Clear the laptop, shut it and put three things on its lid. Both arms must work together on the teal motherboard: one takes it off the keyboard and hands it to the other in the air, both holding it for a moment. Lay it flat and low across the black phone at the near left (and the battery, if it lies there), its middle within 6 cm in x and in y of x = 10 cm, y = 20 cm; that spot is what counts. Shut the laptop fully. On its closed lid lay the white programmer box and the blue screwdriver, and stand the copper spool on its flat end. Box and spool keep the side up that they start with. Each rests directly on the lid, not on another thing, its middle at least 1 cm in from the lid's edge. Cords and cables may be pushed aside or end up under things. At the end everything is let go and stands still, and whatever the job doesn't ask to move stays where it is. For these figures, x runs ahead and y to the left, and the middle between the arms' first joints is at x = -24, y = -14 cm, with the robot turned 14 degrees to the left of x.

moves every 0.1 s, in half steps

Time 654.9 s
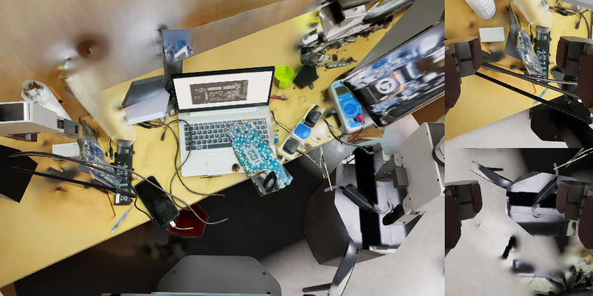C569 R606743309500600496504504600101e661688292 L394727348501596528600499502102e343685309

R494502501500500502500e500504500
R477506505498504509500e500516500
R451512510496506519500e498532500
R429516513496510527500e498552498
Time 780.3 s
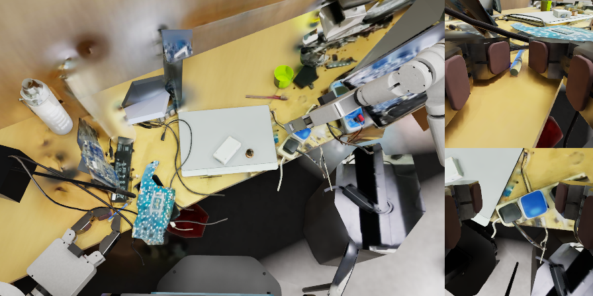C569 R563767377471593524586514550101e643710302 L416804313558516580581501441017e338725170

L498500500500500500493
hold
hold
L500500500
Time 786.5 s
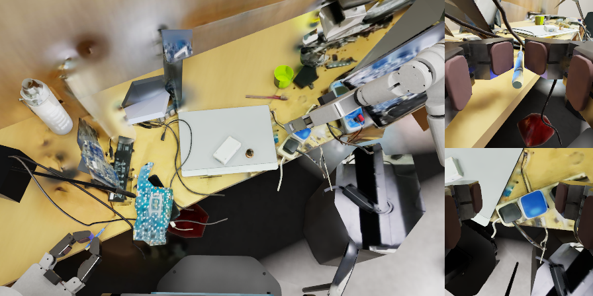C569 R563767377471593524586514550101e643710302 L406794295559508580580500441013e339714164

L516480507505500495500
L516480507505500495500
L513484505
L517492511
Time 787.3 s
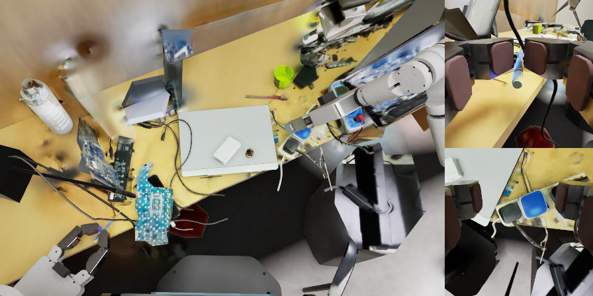C569 R563767377471593524586514550101e643710302 L413790300560504580580500440013e340718165

L522498516
L522498518
L524496517
L524498517502500498500
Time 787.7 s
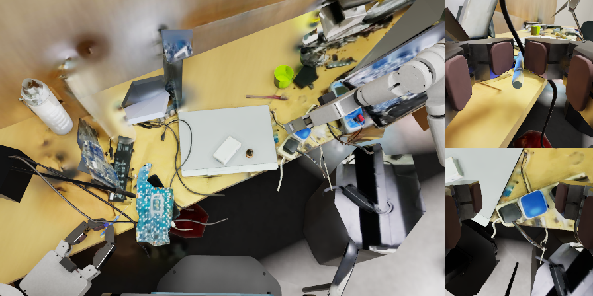C569 R563767377471593524586514550101e643710302 L418790303561503579579500439013e341722166

L522498516
L522498516
L522498516502502500500
L522498516
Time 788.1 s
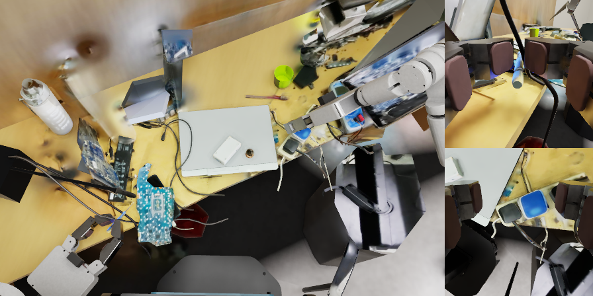C569 R563767377471593524586514550101e643710302 L422790306561501579579500439013e342725167

L522498518
L522498516
L522498516
L522498518502502498500
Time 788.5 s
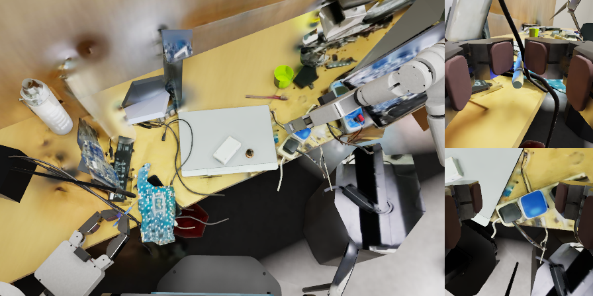C569 R563767377471593524586514550101e643710302 L427790310562501579579500438013e343729168

L522498518
L522498518
L522498516
L522498516
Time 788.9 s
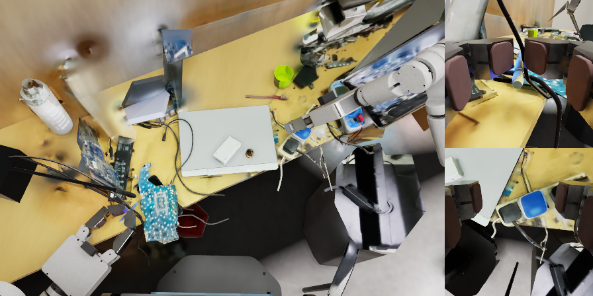C569 R563767377471593524586514550101e643710302 L431790314562500579579500438013e344732170

L522498516
L522498518
L522500518
L500500500500500500500
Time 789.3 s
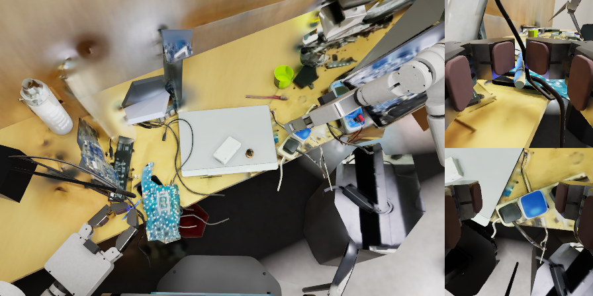C569 R563767377471593524586514550101e643710302 L432790315562500579579501438013e344733170

L500500500
L503496495
hold
hold
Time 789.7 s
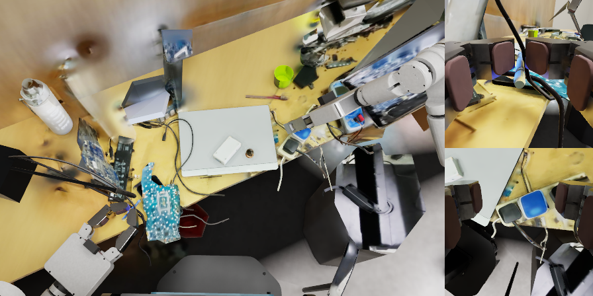C569 R563767377471593524586514550101e643710302 L432789315561500579579501439013e344733170

hold
L491500494502502498500
L481500488
L477502486
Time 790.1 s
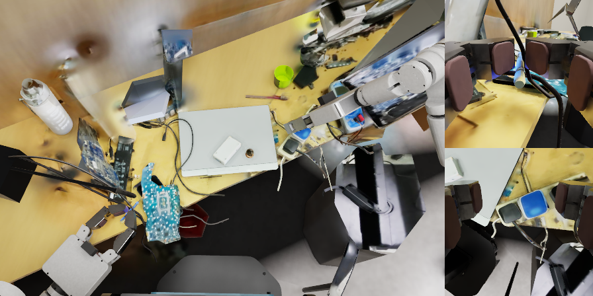C569 R563767377471593524586514550101e643710302 L430789313562499578578500438013e344732170

L478500482
L479502480
L483502487
L485502485
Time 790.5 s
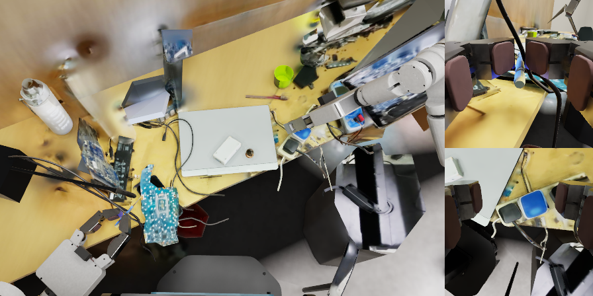C569 R563767377471593524586514550101e643710302 L427789310562499578578500438013e343730169

L484502481
L481502479
L481500479
L487502484
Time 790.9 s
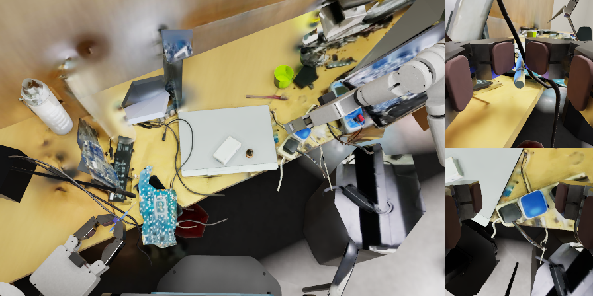C569 R563767377471593524586514550101e643710302 L423789305562499578578500438013e342727167

L489502486
L488500484e489484498
L488500484e489484498
L491502486
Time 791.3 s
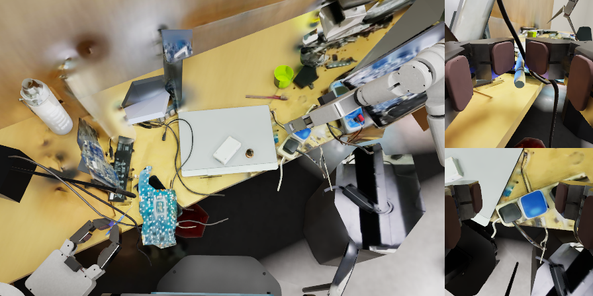C569 R563767377471593524586514550101e643710302 L421789302562499578578500438013e341724167

L491502488498502500500
L492500489
L494500489e506492491
L496500493e510496490
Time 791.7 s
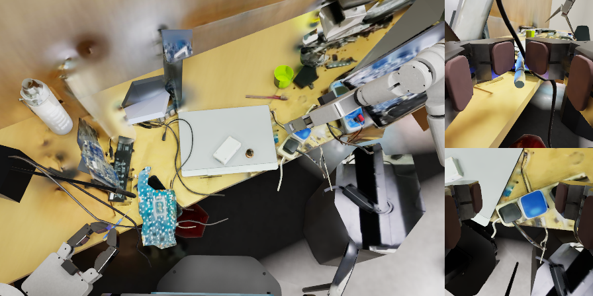C569 R563767377471593524586514550101e643710302 L419789300563500578578500437013e341723166

L495500495
L494502493
L494502493
L495500495
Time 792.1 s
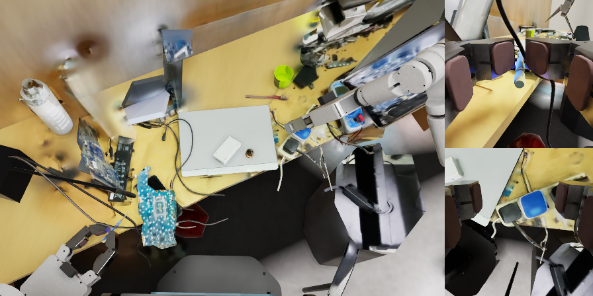C569 R563767377471593524586514550101e643710302 L418789298563500578578500437013e341722166

L495500495
L495502495
L497500495
L497500495
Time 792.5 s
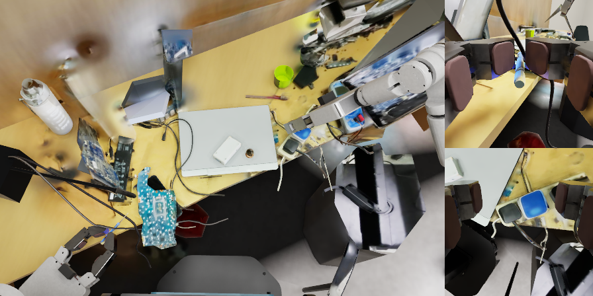C569 R563767377471593524586514550101e643710302 L418789297563500578578499437013e341721165

L497500495
L497500496
L497502496
L497500496498500502500
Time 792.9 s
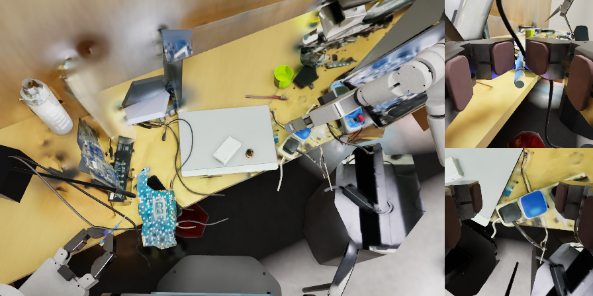C569 R563767377471593524586514550101e643710302 L417790296563500578578499437013e341721165

L497500496
L499500494e509500492
L497500496e511502494
L496498499
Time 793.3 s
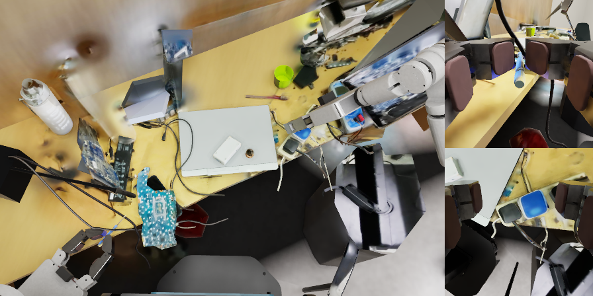C569 R563767377471593524586514550101e643710302 L416790296563501578578500437013e342720164

L497500496
L497502496
hold
hold
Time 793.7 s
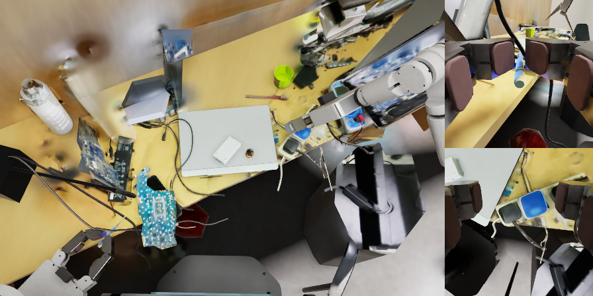C569 R563767377471593524586514550101e643710302 L416790295563501578578500437013e342719164

hold
hold
L492502491498498502500
L484504483495500505500
L489502486
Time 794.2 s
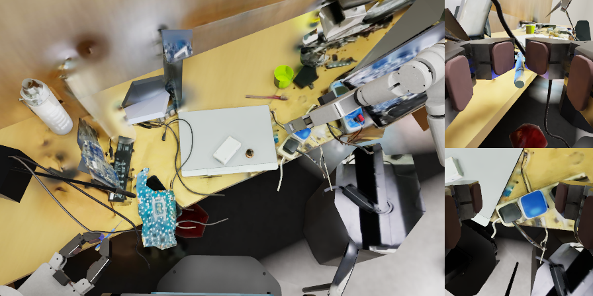C569 R563767377471593524586514550101e643710302 L414790293563504578578500437013e341716163

L489502486495500503500
L486506481493500504500
L485508477493500506500
L484506481495500505500
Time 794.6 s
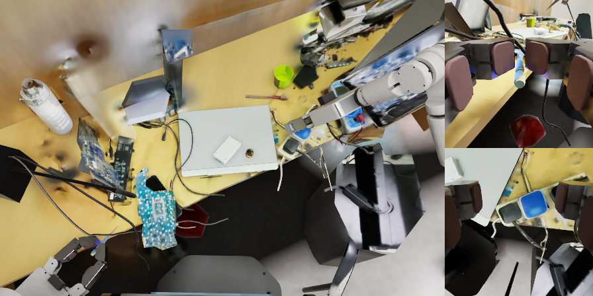C569 R563767377471593524586514550101e643710302 L411791289562509578578500437013e339710162

L486504481495500503500
L488506482495500503500
L490504484495500505500
L491504486
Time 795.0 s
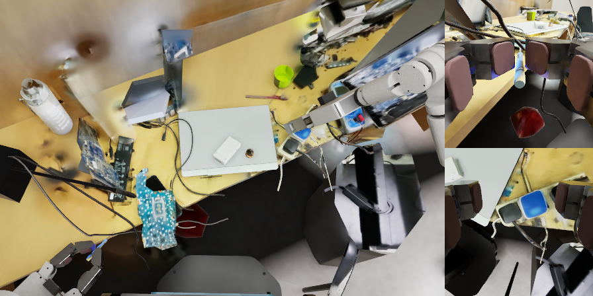C569 R563767377471593524586514550101e643710302 L409792286562514577578500438013e338704161

L493504485496500503500
L491504488
L493502487496500503500
L497502495
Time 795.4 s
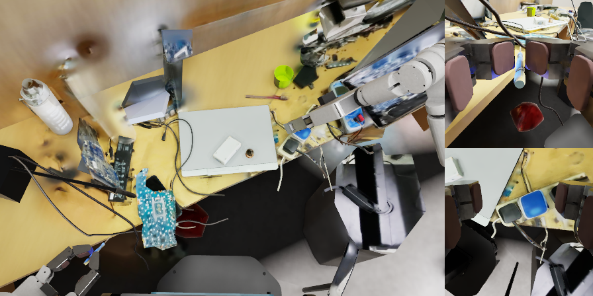C569 R563767377471593524586514550101e643710302 L407793283562517577578500438013e337701161

L497500495
L494502493
L496502493498500500500
L496502493
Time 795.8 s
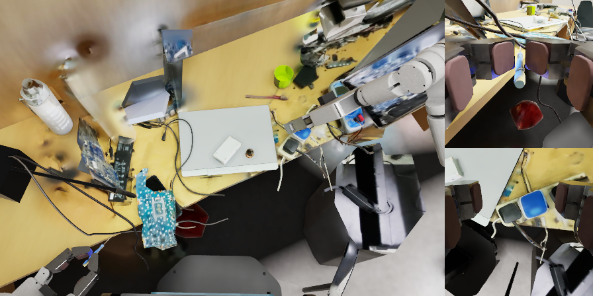C569 R563767377471593524586514550101e643710302 L406793282562517577578499438013e337700161

L496502493498500502500
L495502495
L497500495
L497500495498500500500
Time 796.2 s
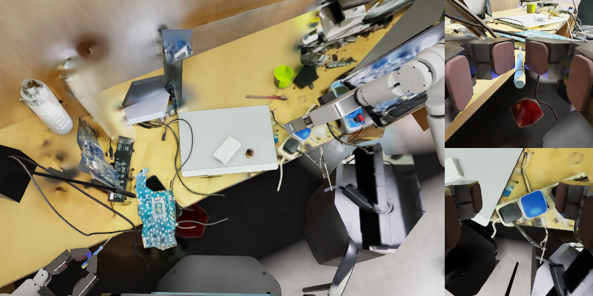C569 R563767377471593524586514550101e643710302 L405793281561519577578500438013e337698161

L497502495
L499502494
L497500496498500502500
L497500496
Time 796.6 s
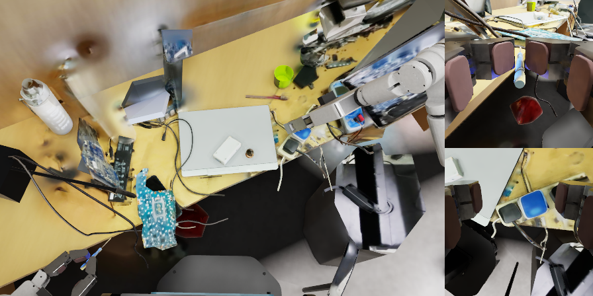C569 R563767377471593524586514550101e643710302 L405793280561520577578500438013e337696161

L499500496
L497502496
L497502495
L499500494498500500500
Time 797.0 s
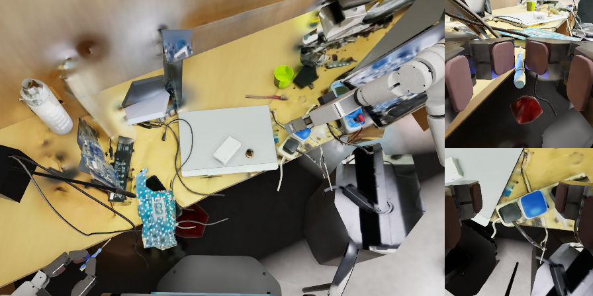C569 R563767377471593524586514550101e643710302 L405793279561520576578500438013e337696161

L499500496
L497500496
hold
Le509498494
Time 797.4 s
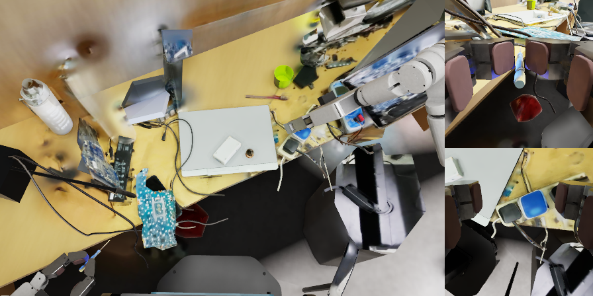C569 R563767377471593524586514550101e643710302 L404794279561521576578500438013e337695161

Le509498494
hold
hold
hold
L511498494
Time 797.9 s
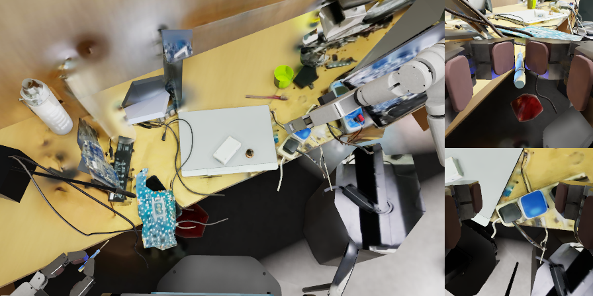C569 R563767377471593524586514550101e643710302 L404794279561521577578500438013e338695160

L522496489504496499500
L524494489505494497500
L524496487503496495500
L522496489504496497500
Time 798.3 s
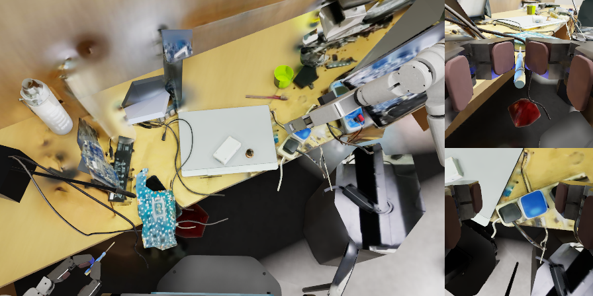C569 R563767377471593524586514550101e643710302 L409792276559518579580500440013e344697156

L522494489505494497500e548518474
L526494488505494497500e554520472
L522496489505496497500
L523494491505496497500
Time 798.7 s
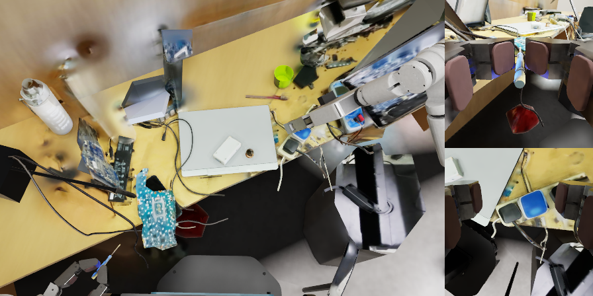C569 R563767377471593524586514550101e643710302 L415791274557513581582500443013e352700151

L525494495504494497500
L526496497503494495500e553518479
L525496495505496497500e555522480
L525494501505496497500
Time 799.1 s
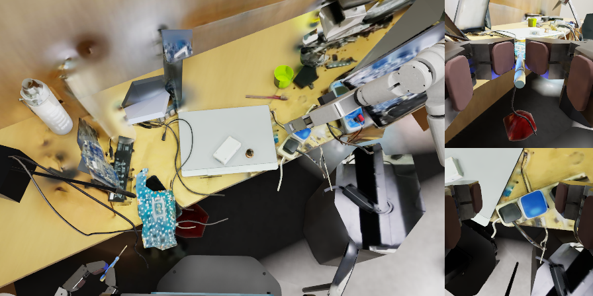C569 R563767377471593524586514550101e643710302 L420790273554509584584500446013e362704148

L524496509504496497500
L526496509504496497500
L524496507504496497500e550516487
L523496514e553518489
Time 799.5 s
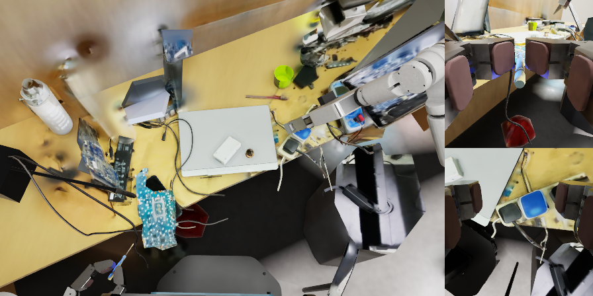C569 R563767377471593524586514550101e643710302 L426789274552506585585500448013e368707146

L521498520502496500500
L521496520
L518498519502498498500
L519498521504498497500
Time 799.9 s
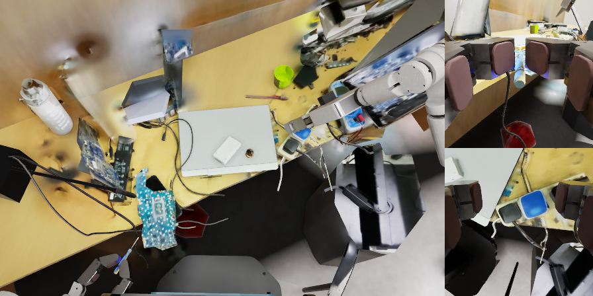C569 R563767377471593524586514550101e643710302 L430788278551504586586500449013e374710146

L517498523e531518500
L517498523e532514497
L517498521502498500500
L517498521
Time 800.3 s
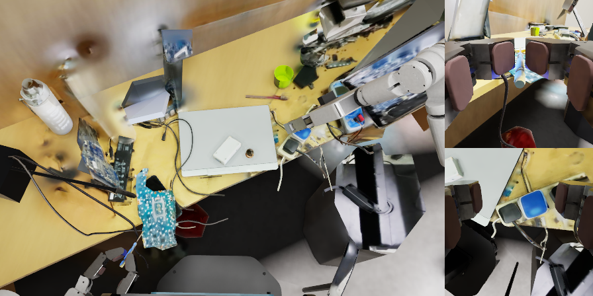C569 R563767377471593524586514550101e643710302 L433788282550503587587500450013e379714146

L517500523502496500500
L517498523
L517498521
L517498521
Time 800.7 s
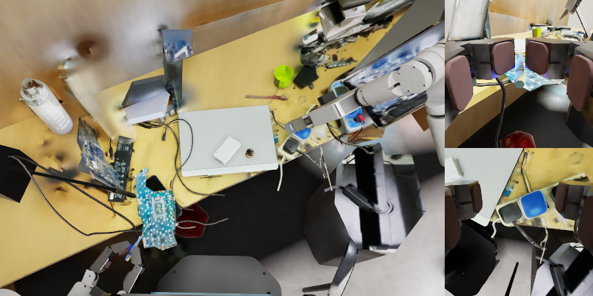C569 R563767377471593524586514550101e643710302 L437788287549502587587501451013e382716146

L517498523502498498500
L517498523e523520503
L517500523
L515500523
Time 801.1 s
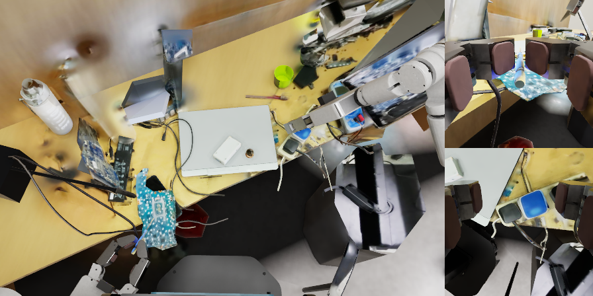C569 R563767377471593524586514550101e643710302 L440788292548501588588500452013e385719147

L517498523
L517498523502498500500
L517498523
L517500523
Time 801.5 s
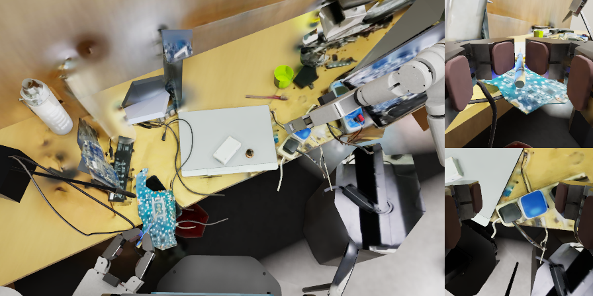C569 R563767377471593524586514550101e643710302 L444788296547501588588500453013e387723148

L515500523
L515498523
L515498523
L515500523
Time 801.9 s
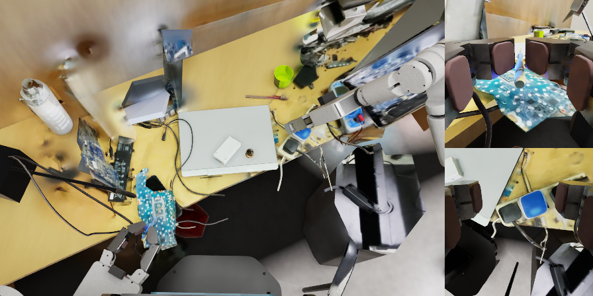C569 R563767377471593524586514550101e643710302 L447788301547501588588500453013e387726149

L515500523
L515498523
L515498523
L515498523
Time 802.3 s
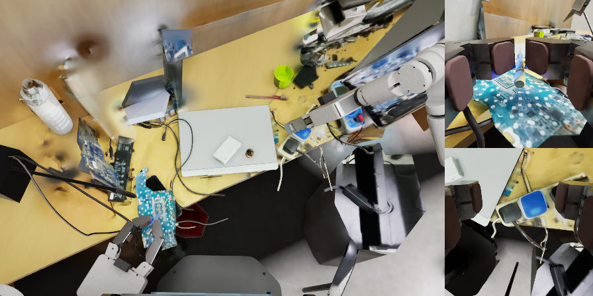C569 R563767377471593524586514550101e643710302 L450788306547501588588500453013e388729151

L516500525
L516500525
L515498523
L515498523
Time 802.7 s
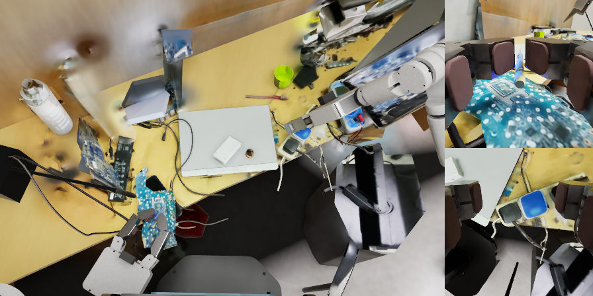C569 R563767377471593524586514550101e643710302 L454788311547501588588500453013e389733153

L516500525
L513500524
L513498524
L515498523
